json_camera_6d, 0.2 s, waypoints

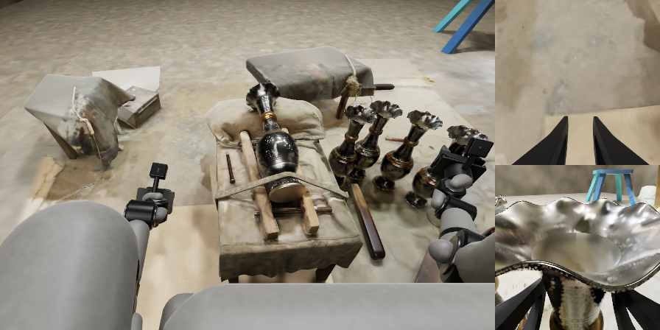R 619 -41 731, 44 -64 62, 90 31 -32, 56. L -276 99 788, -11 -5 99, 98 15 12, 21. Base. Camera 732, 0 -70 -71
{"right": {"position": [0.619, -0.041, 0.731], "rotation": [-0.012, -0.701, -0.713, 0.896, 0.309, -0.319], "gripper": 0.056}, "left": {"position": [-0.276, 0.099, 0.788], "rotation": [0.156, -0.987, -0.028, 0.981, 0.152, 0.117], "gripper": 0.021}, "base": [0.000, 0.000, 0.000]}

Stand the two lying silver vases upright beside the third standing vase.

{"right": {"position": [0.622, -0.052, 0.725], "rotation": [-0.022, -0.686, -0.727, 0.895, 0.311, -0.320], "gripper": 0.059}, "left": {"position": [-0.276, 0.099, 0.788], "rotation": [0.154, -0.988, -0.029, 0.982, 0.150, 0.116], "gripper": 0.022}, "base": [0.000, 0.000, 0.000]}
